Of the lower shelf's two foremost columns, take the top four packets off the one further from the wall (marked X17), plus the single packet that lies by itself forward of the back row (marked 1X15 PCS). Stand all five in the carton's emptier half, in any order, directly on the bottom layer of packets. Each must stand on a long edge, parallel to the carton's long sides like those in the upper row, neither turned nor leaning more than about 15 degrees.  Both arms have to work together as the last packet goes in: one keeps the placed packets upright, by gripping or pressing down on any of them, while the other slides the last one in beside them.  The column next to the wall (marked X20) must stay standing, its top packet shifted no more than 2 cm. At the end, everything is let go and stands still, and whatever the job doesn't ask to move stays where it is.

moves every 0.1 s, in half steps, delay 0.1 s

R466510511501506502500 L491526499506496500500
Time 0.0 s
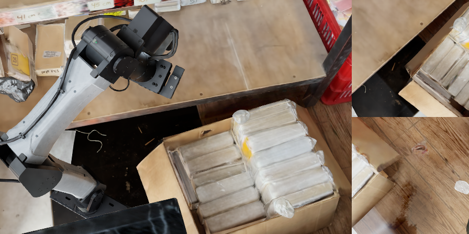C564 R628687292522588542589501453098 L489684365526587542587498451098

R433520520501512504500 L482550497511494501500
R392530531504522505500 L459586502526484503500
R380524530509534503500 L443592513544476501500
R378522531513546502500 L431564542559468501500
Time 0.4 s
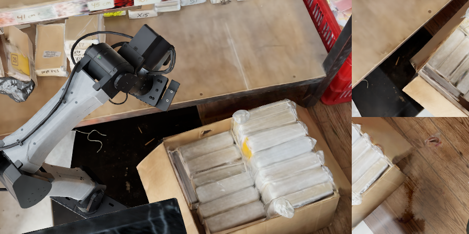C564 R610694298516591539590503456098 L483702361519587545588505454098

R385524533516554504500 L429524574570464497500
R390528538516560504500 L440482591570464495500
R391530540516562504500 L443466588562468498500
R391534546514562504500 L435452589564468504500
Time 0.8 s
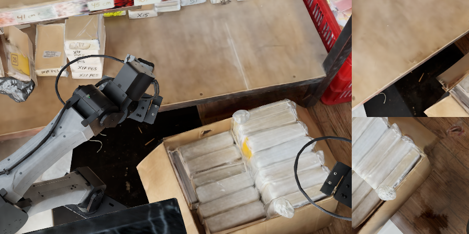C564 R586699303519590539583506445098 L473709368510573568594515470098

R389540547512562505500 L421452591564468505500
R389534547514562506500 L393450593567466509500
R384524550519558507500 L375440597567466509500
R382518553521556506500 L388434584561474508500
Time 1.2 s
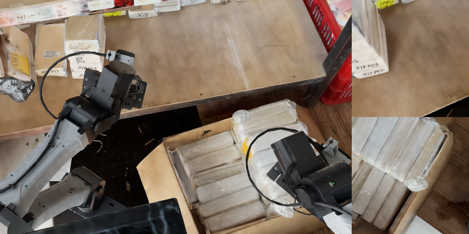C564 R563709310524591534571507430098 L457709381493554584597523493098

R380520551521554506500 L414430568552486507500
R381524549518552505500 L463438545539500505500
R383526542516548504500 L492448528528506502500
R399522533511544501500 L509458514519510500500
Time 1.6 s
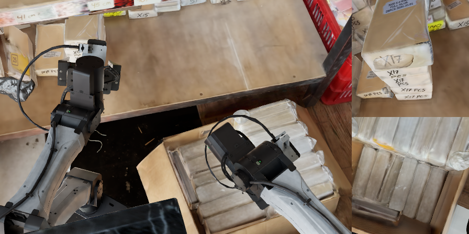C564 R538716320525590536555518418098 L445705388483539590596527507098

R415520524508540498500 L509468508515508500500
R462508507504530493500 L504476505511504501500
R502500493501520489500 L501476504511502501500
R531492484498514486500 L501480502508502500500
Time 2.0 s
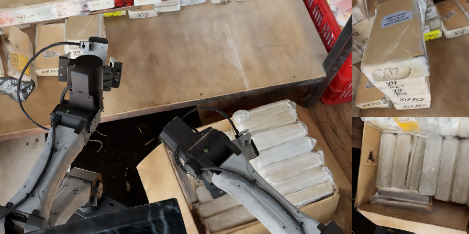C564 R524720325525590535543523412098 L446702389485536592596527505098

R532488488500510485500 L501488502
R529488491500506485500 L500494500
R527488492500504487500
R523490493498504488500
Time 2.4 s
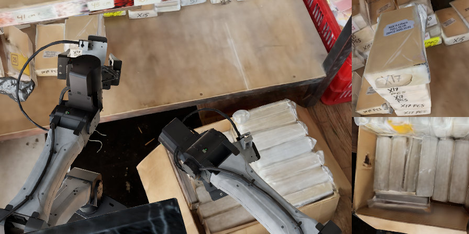C564 R525719324528589535540522411098 L446701389486533593596527505098

R517494493499502490500
R511496495498500494500
R505504496
R501506498
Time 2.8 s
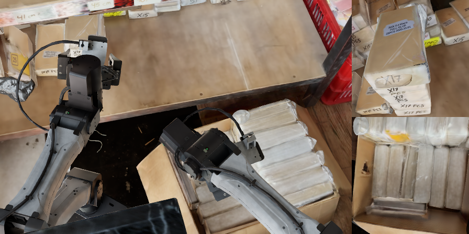C564 R527718323531588535540521411098 L446701389486533593596527505098

R499504498
R500504500
R500504500
R500504500
R498504499
R498504499
R498504501
R500504500
R500504500
R498504499 L495496525
R498504499 L492488549
R498504499 L489480579
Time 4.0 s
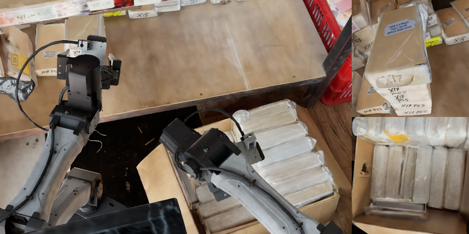C564 R528718323532588534540520411098 L444701390484535592596527507098

R500504500 L494464602506504500500
R500504500 L495454606512506498500
L496452604515506500500
L499450599516506499500
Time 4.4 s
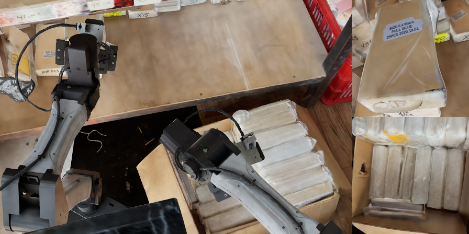C564 R528718323532588534541520411098 L442704405483540590596527506098

L500458594516506499500
L501464566515506500500
L504464541513504500500
L507462523513504500500
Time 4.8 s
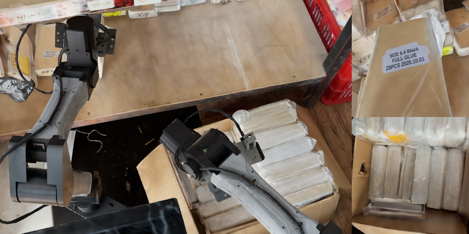C564 R528718323532588534541519411098 L441703414484539591596527505098

L506464521513504500500
L506468519511504501500
L505470517511502501500
L503474516508502500500
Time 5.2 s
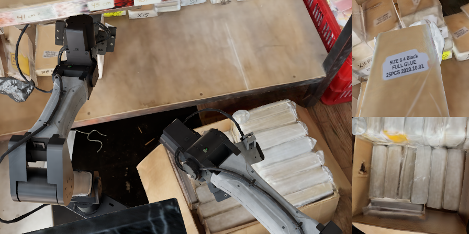C564 R528718323532589534541520411098 L441700415485536592596527505098

L503486510
L502496506
hold
hold
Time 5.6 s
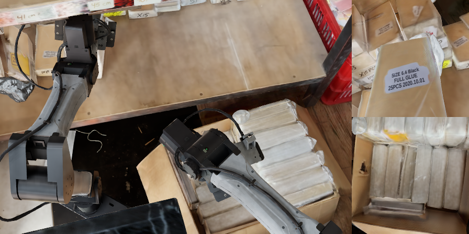C564 R527718323531589534541520411098 L442698417486534593596526505098

hold
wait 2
R510500505511500509500 L493518504
R520502511522498518500 L488534508
R533492519542496533500 L489552505
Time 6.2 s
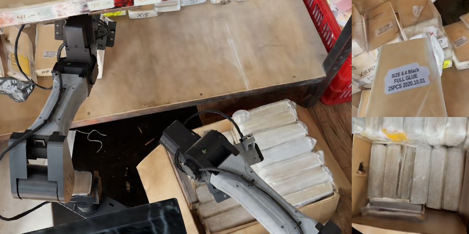C564 R529725321533589532542517411098 L440699418486533593596526506098

R535458539562496552500 L496570499
R534440557576496563500 L494566494
R524438570581494567500 L487548491
R516446573581492565500 L479528492
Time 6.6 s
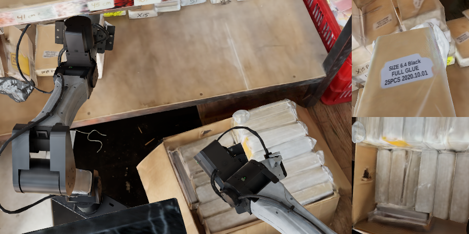C564 R541726321516584552537544418098 L439705418485533593596526506098

R513446576581490565500 L478524490
R509434577585490566500 L484536488496504487500
R511422576588488567500 L488548487496504474500
R506414588591488566500 L494566487496502459500
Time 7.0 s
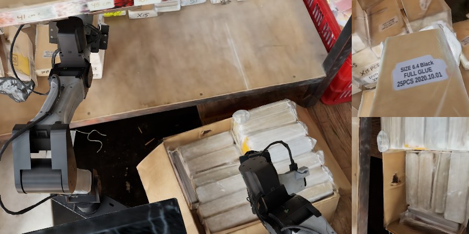C564 R549732325497569572522571433098 L435704419488531594597522505098

R504410601593486566500 L502582487495500449500
R482408612578486551500 L505574488494500460500
R465414617561488536500 L507556488494498473500
R460412588549488523500 L505532488495498485500
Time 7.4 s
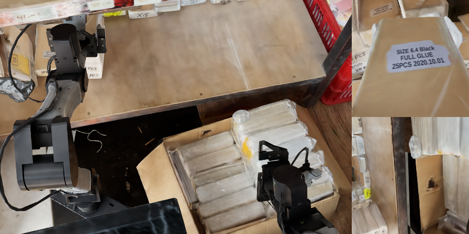C564 R552735337484549585506587451098 L435711418494533594600505505098

R469404562541490519500 L505522490496500489500
R480396544538494516500 L505522488495500491500
R486404538533496513500 L505522488494500494500
R489414533528498510500 L505522488494498494500
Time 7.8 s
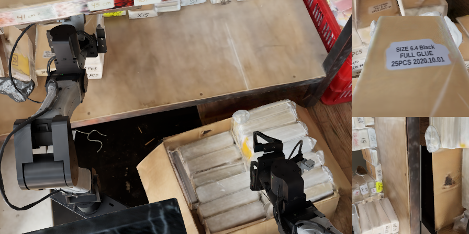C564 R549733341479543588504590457098 L435711419495532594600503505098

R490420530526498511500 L503522489494498494500
R493430525524498509500 L503520489494498494472
R496450516517498507500 L503516489494498495472
R498468507511500503500 L502500487494498495478
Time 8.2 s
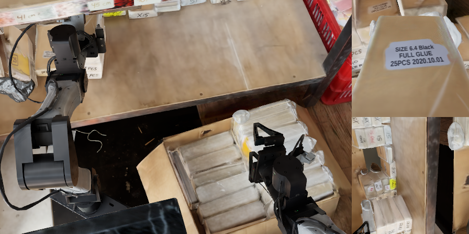C564 R548726345477535591501594465098 L435711419495532594600503505094

R499480502507500502500 L504482484494498495478
R498486499 L504464478494498495478
R499490498 L503446474494498495490
R499494498 L534450467499510496490
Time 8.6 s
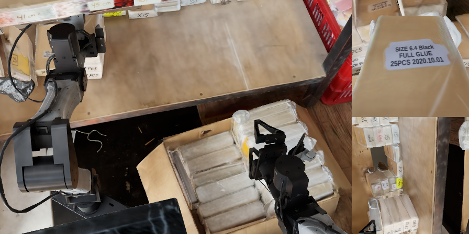C564 R548724345477532592500594467098 L435710417495535593600502505094

L563454466503520497490
L612458455507538496490
L652458449509554495490
L677458442511564495490
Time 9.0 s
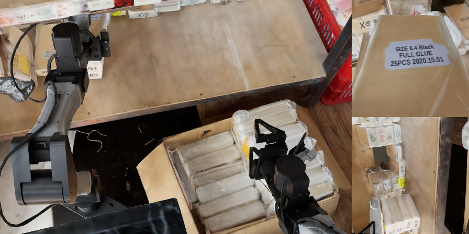C564 R548723345477531592500595468098 L446708411506541591600501492094

L679458437513566496490
L672464433513564494490
L664464427515560493490
L652474416510554491490
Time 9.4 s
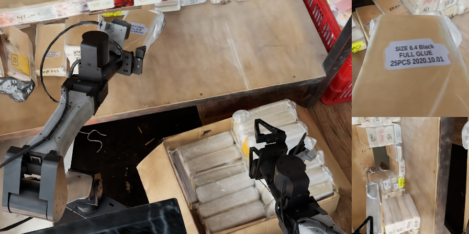C564 R548723345477531592500595468098 L474710401537545581591497460094

L643484406507546489490
L629496396502540485490
L620506392497534484490
L607510392492528481490
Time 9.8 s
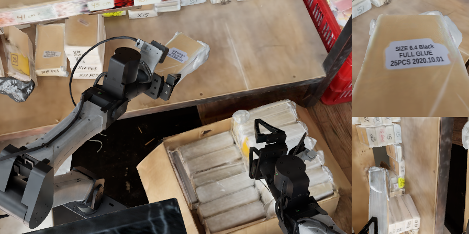C564 R548723345477531592500595468098 L497717383558550564576493436094

L601510394492524481490
L595508394492520480490
L594506396491520478490
L581496417495514476490
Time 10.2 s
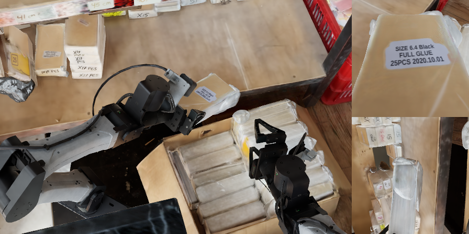C564 R548723345477531592500595468098 L511726365568557546564484425094

L572488440496508474490
L548472479503498474490
L533458505509492474490
L522450518513492475490
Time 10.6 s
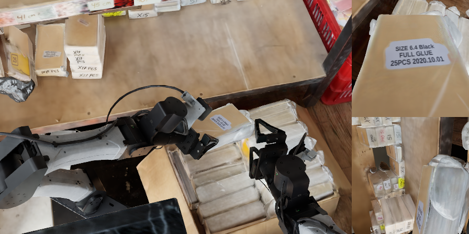C564 R548723345477531592500595468098 L518732352572560534557477421094

L521448521516492476490
L518452519514494479490
L517454516513494479490
L517456516513496479490
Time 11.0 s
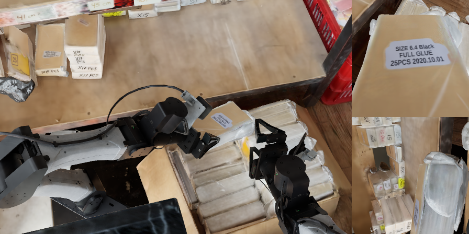C564 R548723345477531592500595468098 L519730353573558537558477422094

L516460512511496482490
L513464509510498484490
L512468505507500488490
L509476501505502490490
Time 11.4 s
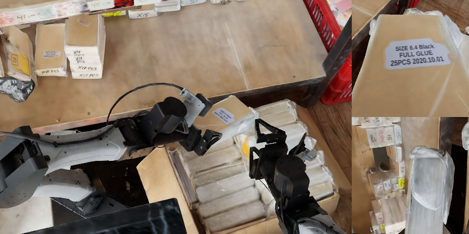C564 R549723345477531592500595468098 L520727355575553540559476423094

L504484501503502495490
L502492499
L501500498
hold
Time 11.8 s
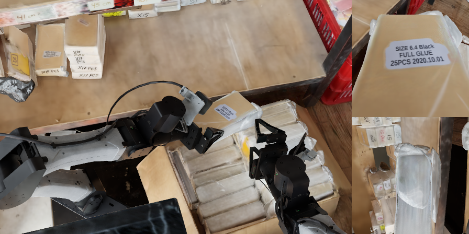C564 R549723345477531592500595468098 L521725355576550541558476422094

hold
R489506505500490500500
R478508511501482502500
R456516520502464506500
R438522531502450508500
R427526541505444509500
R421522543507440510500
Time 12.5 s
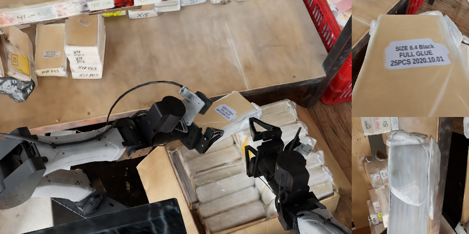C564 R544726348465532588502594466098 L521725355576550541558476422094

R427512541509450510500
R437508540509460508500
R457502524508474506500
R472502513506482505500
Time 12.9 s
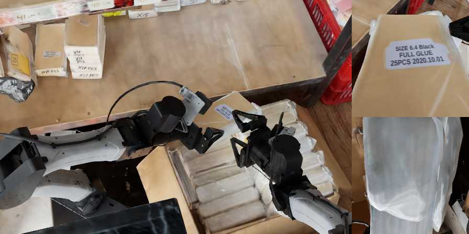C564 R535729355446529579503595468098 L521725355576550541558476422094

R485506505505488503482
R489508504504490501482
R489508505504492501490
R491510505502492499500
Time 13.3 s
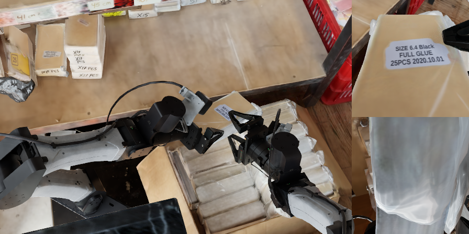C564 R534728355444527578503595469081 L521726355576550541558476422094

R494508506502494499500
R497502505
R501498502502498501460
R502498499502500499460
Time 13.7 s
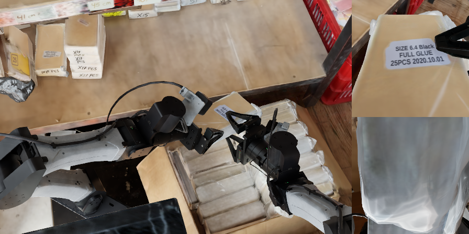C564 R533729355442527577504595469071 L521726355576551541558476422094

R502500499500500500464
R502498499500500500477
R502498499500500500478
R502498499500500500478
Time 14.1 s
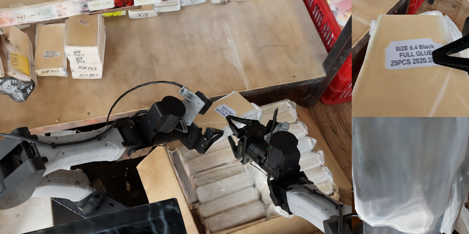C564 R533730355442527577504595469048 L521726355576550541558476422094

L500500500500500500514
L500500500500500500506
L500500500500500500505
R498490501 L494512495
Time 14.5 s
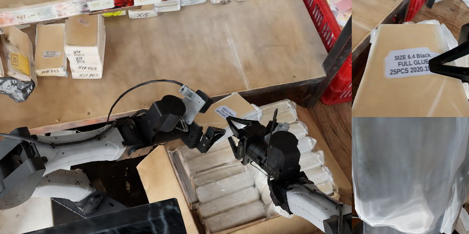C564 R533731355442529576505594468048 L522724356577548542558475422098

R496486501 L494516494497500505500
R496486501 L492516494497500505500
R496486501 L493496498497500505500
R496486501 L494476502497500505500
R498488501 L489452505
R499488502 L486434509
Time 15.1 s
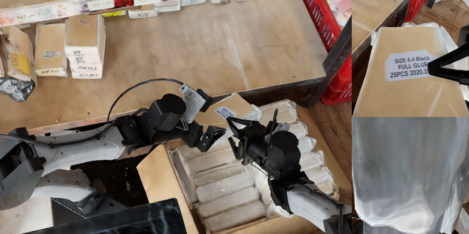C564 R533731355441529576505595468048 L521721356576550542558476422098

R501490502 L476422505
R501490502 L454450506495500510500
R497494503494504494490 L434502524494490523500
R494498502481506485490 L427534543496480528500
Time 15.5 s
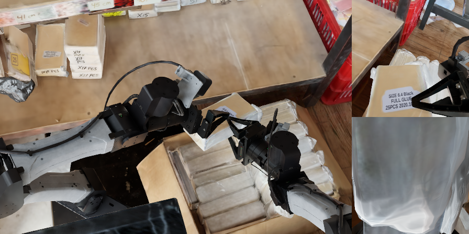C564 R533731355442529576505594467048 L521703358581539544555474421098

R489500504465508475490 L409548578504464532500
R480488504458508467490 L392544604511452534500
R479480500453508462490 L375532626519442534500
R485486492447508458490 L369526634523438535500
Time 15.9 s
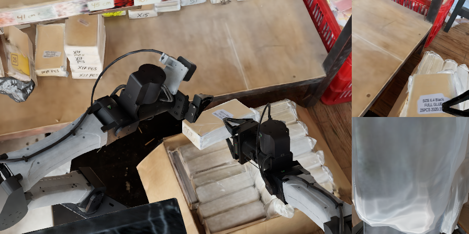C564 R530734357450552570516584448048 L507703372567543561572484432098

R493506483440510454490 L365524633523438535500
R499534477430512450490 L365520633523438533500
R503566468423512446490 L357518627518440532500
R509584453414514445490 L350514619518442530500
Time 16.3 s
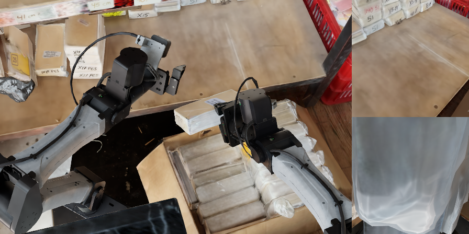C564 R525727362464572559527569433048 L488703392541540582589500455098

R514590443412516445490 L342508607513444529500
R517584440414516445490 L339502597511446530500
R525592438428514455490 L336500588507450529500
R535604431438512462490 L332504579504452528500
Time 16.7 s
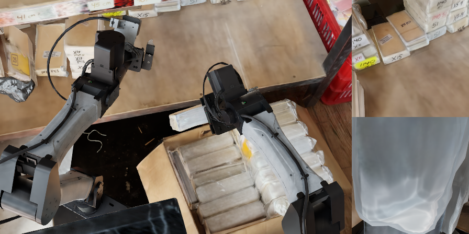C564 R520735366480590539535544417048 L465702408513536592597513481098

R546590417446510468490 L333518570499454525500
R543560428459510475490 L336530565497456524500
R534528446472508483490 L386556545495470518500
R526510456479508487490 L430578525494480514500
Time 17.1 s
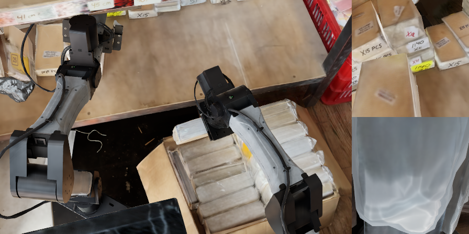C564 R522745361488596525537528411048 L444702418493534594598521500098

R523508459481506487490 L467568508495488510500
R525508459481506487490 L476566497490490507500
R523512459481506487490 L477556492487490506500
R521518460482504489490 L478554490487490506500
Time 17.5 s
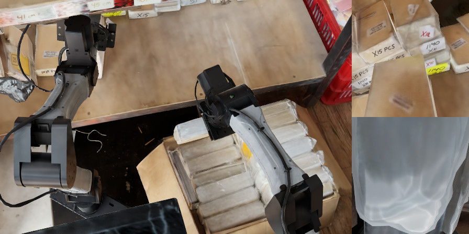C564 R523743361490596525535527410048 L441704421490530595597524503098

R517518466483502491490 L478558490485490505500
R512516471488500493490 L478560488485490505500
R508512479490500495490 L480556489484492503500
R504510486493500496490 L485538492489494504500
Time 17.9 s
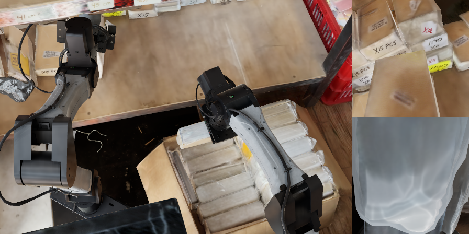C564 R525744358493598521535522409048 L440709420487533594597526504098

R503508489 L490518495494496502500
R503506495 L495510497
L499508496
L499506498
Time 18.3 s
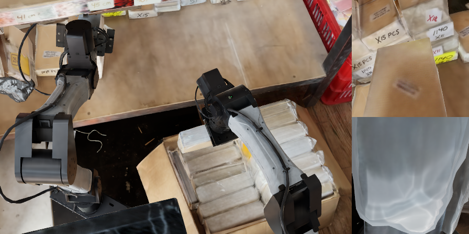C564 R525745356495598518535518408048 L438710420485534593596527506098

L501506498
R499498504 L501504498
R499496502 L501504498
R501496502
